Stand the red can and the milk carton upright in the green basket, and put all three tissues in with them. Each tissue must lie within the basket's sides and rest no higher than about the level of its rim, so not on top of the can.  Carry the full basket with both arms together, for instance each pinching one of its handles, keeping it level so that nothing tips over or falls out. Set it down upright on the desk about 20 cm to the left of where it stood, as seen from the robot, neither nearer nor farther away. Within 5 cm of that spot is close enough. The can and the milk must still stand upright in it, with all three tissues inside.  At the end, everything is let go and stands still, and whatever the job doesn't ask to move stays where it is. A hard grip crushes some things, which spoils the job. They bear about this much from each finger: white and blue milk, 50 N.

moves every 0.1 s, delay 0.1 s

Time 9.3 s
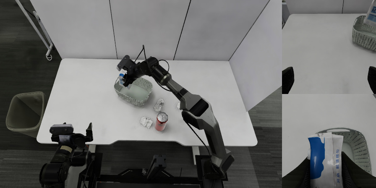C560 R479685381448580528546499589031 L434674315500551586600500500100

hold
hold
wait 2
R498514501498500498490
R495529502495500496490
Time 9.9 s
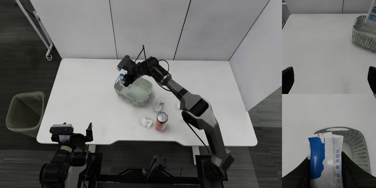C560 R479685381448581529546498589031 L434674315500551586600500500100

R494546504494500494490
R494557504493500492490
R496557502494500494490
R497551501496500497490
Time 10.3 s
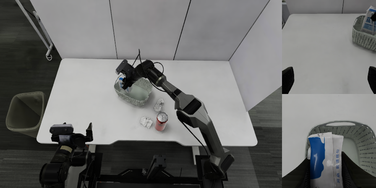C560 R477698382453585523546501589031 L434674315500551586600500500100

R498539500
R497530501
R497523501
R498519500
